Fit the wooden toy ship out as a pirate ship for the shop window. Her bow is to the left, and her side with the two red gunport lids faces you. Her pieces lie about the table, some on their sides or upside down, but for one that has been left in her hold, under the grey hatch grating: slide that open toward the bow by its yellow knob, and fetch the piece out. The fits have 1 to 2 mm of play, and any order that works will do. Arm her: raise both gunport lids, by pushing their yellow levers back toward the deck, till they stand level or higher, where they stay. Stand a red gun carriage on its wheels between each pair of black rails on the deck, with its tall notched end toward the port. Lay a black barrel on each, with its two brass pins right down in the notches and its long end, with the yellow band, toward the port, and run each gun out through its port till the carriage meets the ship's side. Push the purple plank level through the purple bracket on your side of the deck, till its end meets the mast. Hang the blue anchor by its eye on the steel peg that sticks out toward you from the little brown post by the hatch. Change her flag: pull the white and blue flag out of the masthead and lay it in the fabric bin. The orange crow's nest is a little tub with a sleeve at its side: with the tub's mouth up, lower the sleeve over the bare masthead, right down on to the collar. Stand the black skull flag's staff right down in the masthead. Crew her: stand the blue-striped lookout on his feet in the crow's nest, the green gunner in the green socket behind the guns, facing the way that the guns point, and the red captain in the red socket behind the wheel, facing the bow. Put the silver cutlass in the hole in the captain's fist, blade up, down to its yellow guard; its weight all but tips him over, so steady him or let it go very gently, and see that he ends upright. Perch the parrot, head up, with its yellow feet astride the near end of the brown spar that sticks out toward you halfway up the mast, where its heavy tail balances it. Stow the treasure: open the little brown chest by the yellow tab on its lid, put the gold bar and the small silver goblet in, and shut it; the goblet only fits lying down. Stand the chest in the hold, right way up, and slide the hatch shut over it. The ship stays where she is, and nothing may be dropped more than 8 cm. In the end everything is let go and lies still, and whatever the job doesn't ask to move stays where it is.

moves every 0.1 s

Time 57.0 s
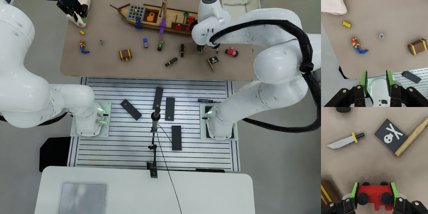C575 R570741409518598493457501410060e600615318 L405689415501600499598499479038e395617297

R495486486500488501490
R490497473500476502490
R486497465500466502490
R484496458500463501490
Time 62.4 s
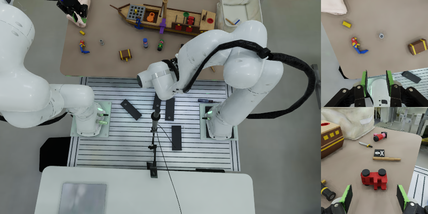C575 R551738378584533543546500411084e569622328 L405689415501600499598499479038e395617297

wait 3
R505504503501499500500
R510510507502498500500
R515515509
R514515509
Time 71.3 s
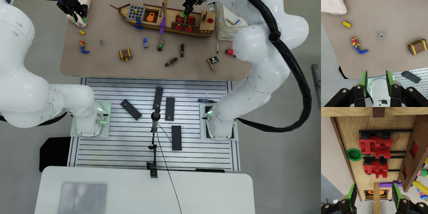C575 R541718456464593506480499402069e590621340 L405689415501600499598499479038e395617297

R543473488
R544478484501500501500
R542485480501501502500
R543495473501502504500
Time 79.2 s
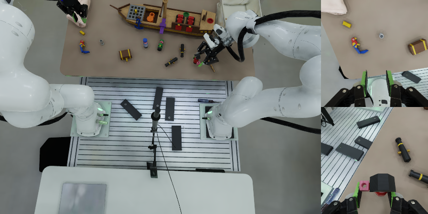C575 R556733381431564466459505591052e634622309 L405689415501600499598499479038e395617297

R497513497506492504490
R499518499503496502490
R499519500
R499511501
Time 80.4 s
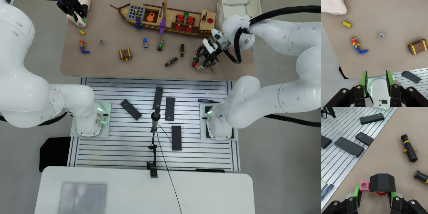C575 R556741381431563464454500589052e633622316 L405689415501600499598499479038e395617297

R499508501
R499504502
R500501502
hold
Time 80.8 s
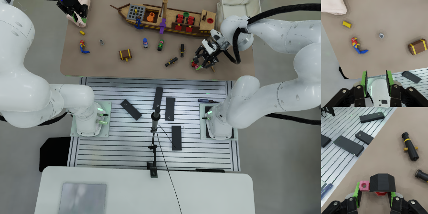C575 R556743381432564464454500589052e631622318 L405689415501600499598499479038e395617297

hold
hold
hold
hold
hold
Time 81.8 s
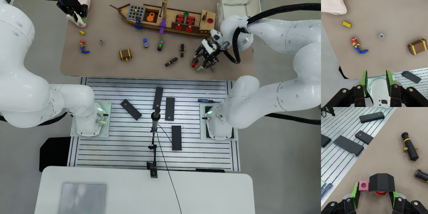C575 R556743381432564464453500589062e631621318 L405689415501600499598499479038e395617297

R500500500500500500510
R508493504
R516485508
R520481509500500499500
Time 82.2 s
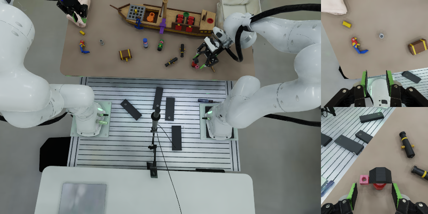C575 R560739383432564464454500589068e631622316 L405689415501600499598499479038e395617297

R517482507500501499500
R508489504498503495500
R503492502496504493500
R498491499493509485500
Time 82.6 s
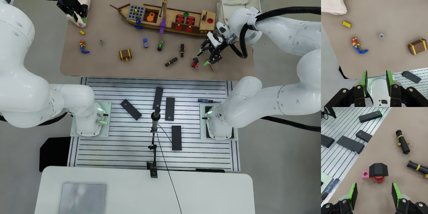C575 R563735385434566465457505590068e633622312 L405689415501600499598499479038e395617297

R497489500490515479500
R496485500490519475500
R495485499491521475500
R496484500492522475500
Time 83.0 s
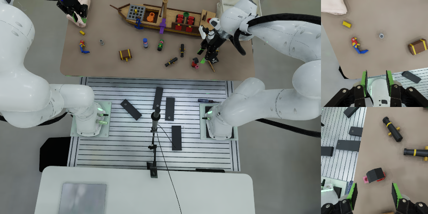C575 R561730386449580469488530595068e627620305 L405689415501600499598499479038e395617297

R496484499493523475500
R497484500494524475500
R497484500496525475500
R497484501498526476500
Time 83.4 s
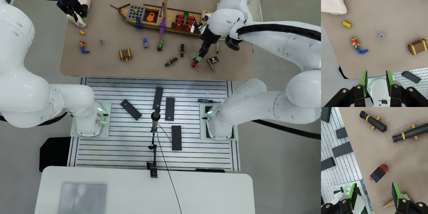C575 R558724385470592474533536587068e621618300 L405689415501600499598499479038e395617297

R497484501499526476500
R497484501501526477500
R497484502502526478500
R497486502503523481500
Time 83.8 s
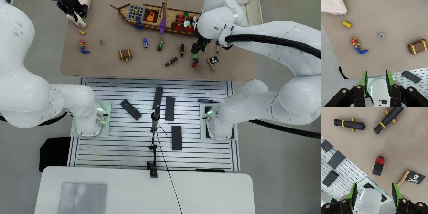C575 R556717385492598481573518566068e614617298 L405689415501600499598499479038e395617297

R498488502503520484500
R500493502503514489500
R501496502503509492500
R502506501502506495500
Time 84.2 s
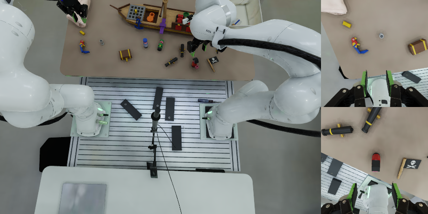C575 R555714385506599484588502548068e610616298 L405689415501600499598499479038e395617297

R502514500502503497500
R502519500
R503519500
R502510501
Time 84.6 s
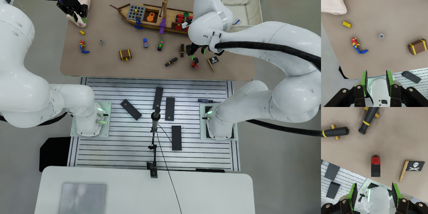C575 R555721385507599485589501546068e609616299 L405689415501600499598499479038e395617297

R502504502
R502498502
R502499502
R502499501
R502499501
hold
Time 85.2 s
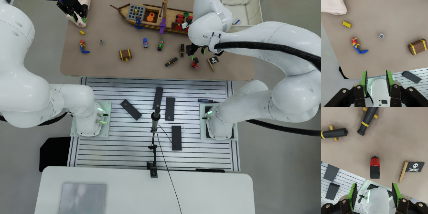C575 R556721385507599486589500546068e609616300 L405689415501600499598499479038e395617297

hold
hold
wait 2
R501509500499501499480
R501517499499501499480
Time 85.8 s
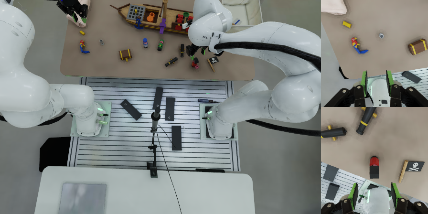C575 R556723385508599485589500545060e608616300 L405689415501600499598499479038e395617297

R500523500500500500483
R500521499500500500493
R501517498
R500515500
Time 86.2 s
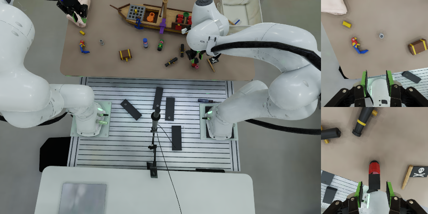C575 R556731384508598485589499545048e607615303 L405689415501600499598499479038e395617297

R500511501
R500508500
R500503500
hold
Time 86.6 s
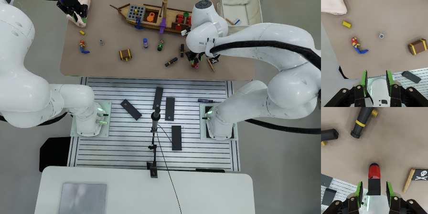C575 R556733384508598485589499545048e606615304 L405689415501600499598499479038e395617297

hold
hold
R499500501500500500460
R499501501500500500460
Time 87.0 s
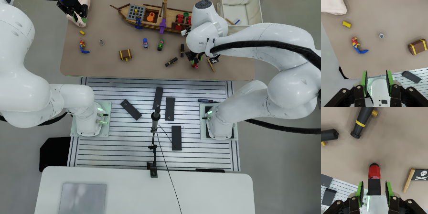C575 R556733384508598485589499545040e606615304 L405689415501600499598499479038e395617297

R500501501500500500460
R500500500500500500465
R500499500500500500475
R500499500500499500478
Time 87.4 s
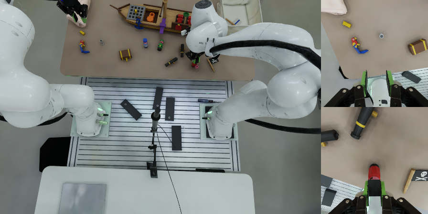C575 R556734384508598485589500545023e606615304 L405689415501600499598499479038e395617297

R500489500500500500478
R500478500500500500478
R504474509500501500490
R509480517500502500490
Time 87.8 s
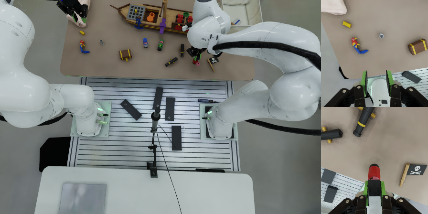C575 R557726386508599485590499544023e607615302 L405689415501600499598499479038e395617297

R518482533500511500490
R523477541501520500490
R528471549500525500490
R528471550500525501490
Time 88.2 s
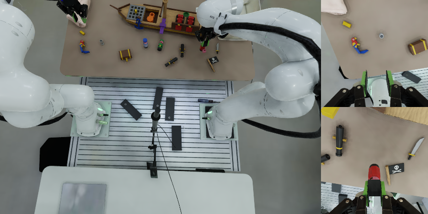C575 R568716404503599485599499516023e605615308 L405689415501600499598499479038e395617297

R527471552499526501490
R527470551499526500490
R521476555498519500490
R516482560498513501490
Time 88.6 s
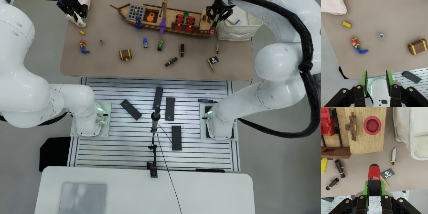C575 R579705423498599485599500485023e601615319 L405689415501600499598499479038e395617297

R509491558498506501490
R505494552
R500502535
R500510524
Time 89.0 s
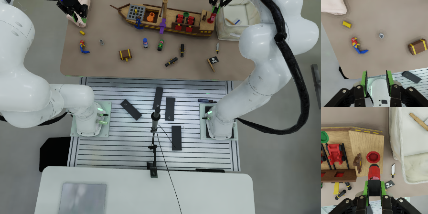C575 R582705444497599483598499480023e594620339 L405689415501600499598499479038e395617297

R501515510
R500515504
R499509499
R499504500
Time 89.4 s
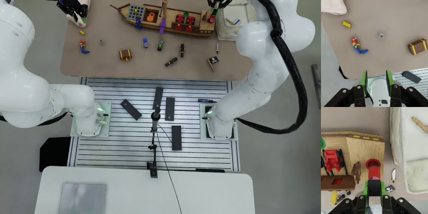C575 R582709446497599483598499480023e593621342 L405689415501600499598499479038e395617297

R498499500
hold
hold
hold
hold
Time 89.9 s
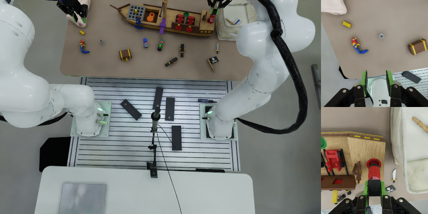C575 R582709446497599483598500480023e593621342 L405689415501600499598499479038e395617297

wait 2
R500502501
R499505501500501499490
R499507502
R499508502
R501507501
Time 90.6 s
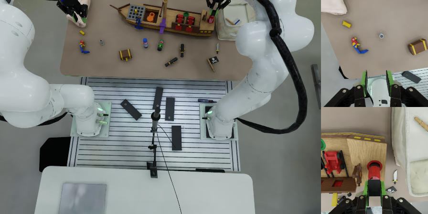C575 R581712446497598483598499479023e592621343 L405689415501600499598499479038e395617297

R501506500
R501506501
R500507501
R500505501
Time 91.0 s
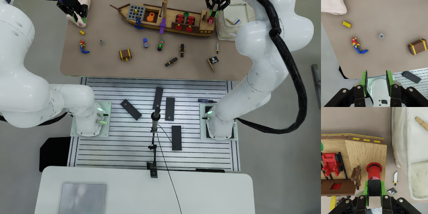C575 R582714446497599483598499479023e592622343 L405689415501600499598499479038e395617297

R500502501
hold
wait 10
R500501500500500500514
hold
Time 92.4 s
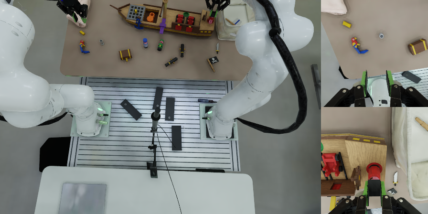C575 R582714446497599483598499479026e592622343 L405689415501600499598499479038e395617297

hold
R500499500499500500496
R500486501499500500490
R501476502499500500492
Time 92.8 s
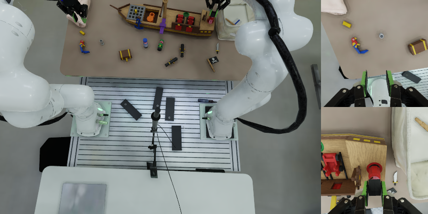C575 R582712447497598483598499479026e592622343 L405689415501600499598499479038e395617297

R498471501
R495473499501500500500
R480484489503500500500
R468494481504500499500
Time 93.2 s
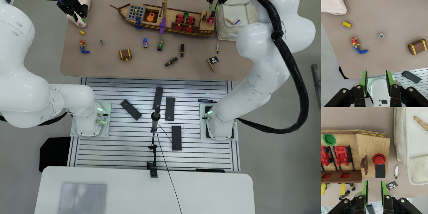C575 R578703447496599484598500479027e592621341 L405689415501600499598499479038e395617297

R454501471505500498500
R449501469507500498500
R447499467507500498500
R449499468507500498500
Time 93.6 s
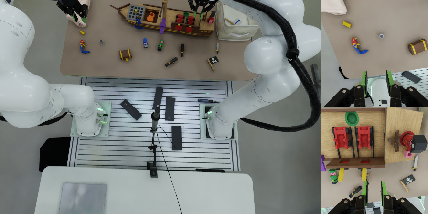C575 R554702433499600494598500480027e594616327 L405689415501600499598499479038e395617297

R456501474506501499500
R462501478506501499500
R477508486504500499500
R485515491
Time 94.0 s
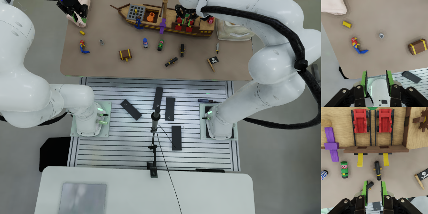C575 R539704424500600500598500480027e594615322 L405689415501600499598499479038e395617297

R496520499
R499518501
R500509500
R501502500
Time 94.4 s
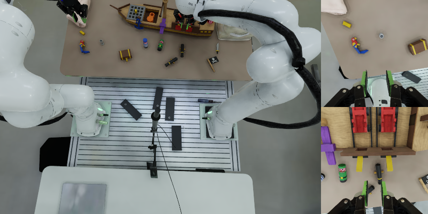C575 R539710424500600501598500480027e593616323 L405689415501600499598499479038e395617297

hold
hold
hold
hold
R500512500500500500526
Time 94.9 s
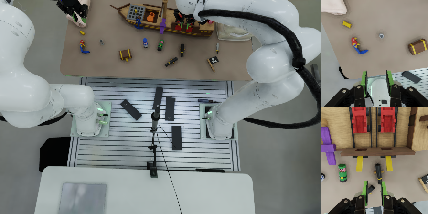C575 R539710425500600501598500480027e594615323 L405689415501600499598499479038e395617297

R501526502500500500526
R501525506500500500522
R501513510501500500513
R502497511
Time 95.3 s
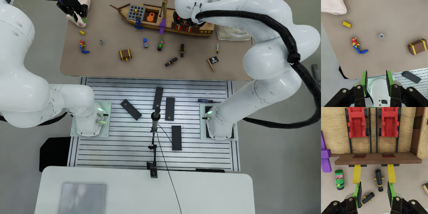C575 R539717427501600501598500480052e592616326 L405689415501600499598499479038e395617297

R503495512
R503496515
R502497516
R502500515
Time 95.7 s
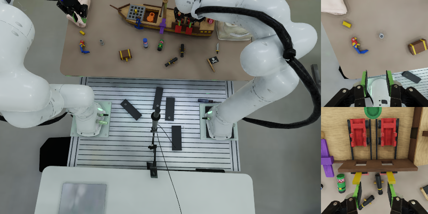C575 R541716432501600501598500480052e590617329 L405689415501600499598499479038e395617297

R502502514
R502502509
R501503506
R501503506
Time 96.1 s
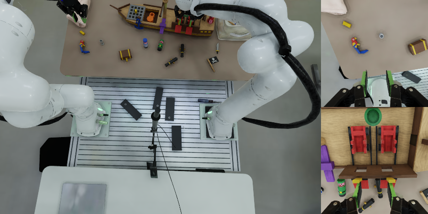C575 R541716435501600501598500480052e589618331 L405689415501600499598499479038e395617297

R501505508
R501506508
R501506506
R501506505
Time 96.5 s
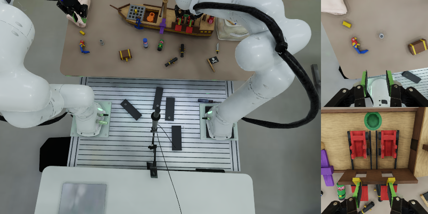C575 R542718438501600501598499480052e588618333 L405689415501600499598499479038e395617297

R500504504
R500502502
hold
hold
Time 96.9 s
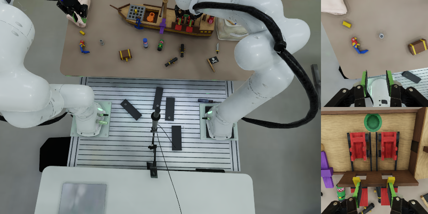C575 R542719438501600501598499480052e588619333 L405689415501600499598499479038e395617297

hold
R500488500
R500476499
R500468496499501500500
R500471495
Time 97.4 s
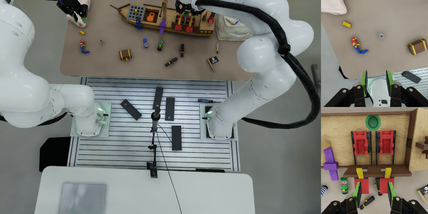C575 R542711438500600501598500479052e589618331 L405689415501600499598499479038e395617297

R495490485500507500500
R492505474500513500500
R487521454500521500500
R485526445501527499500
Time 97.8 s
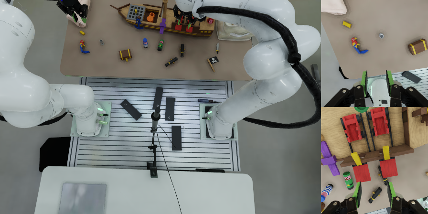C575 R538712424500600499590500456052e593616324 L405689415501600499598499479038e395617297

R484528439502528499500
R484527440502529499500
R487524448501526500500
R488522454501523500500
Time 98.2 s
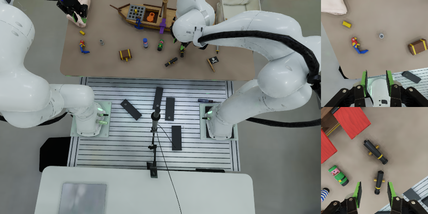C575 R532722402501600500568499427052e598614313 L405689415501600499598499479038e395617297

R491523469501515500500
R494527480501509500500
R498525494500504500500
R499521499
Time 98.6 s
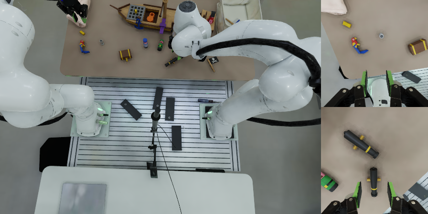C575 R529732393501600501556500417052e599614311 L405689415501600499598499479038e395617297

R499510501
R499503501
hold
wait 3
R501509500500500501494
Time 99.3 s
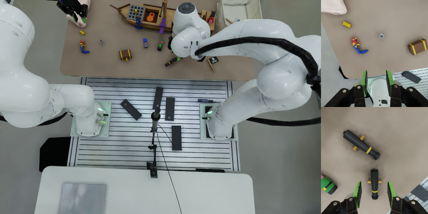C575 R529735393501600500556500417051e597614313 L405689415501600499598499479038e395617297

R502517501499500501494
R502523502
R499522502
R498517501
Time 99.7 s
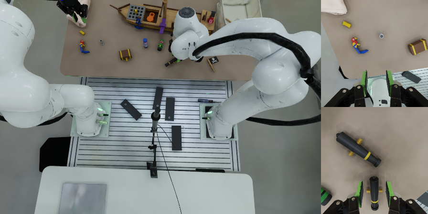C575 R529743394501600499556499417046e594615316 L405689415501600499598499479038e395617297

R499516500
R499511500
R499508500
R499503500
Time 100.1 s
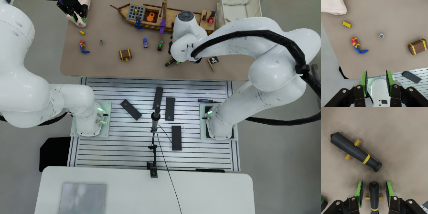C575 R529747394501600500556499417046e592615319 L405689415501600499598499479038e395617297

hold
hold
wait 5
R500500500500500500460
R500501500500500500460
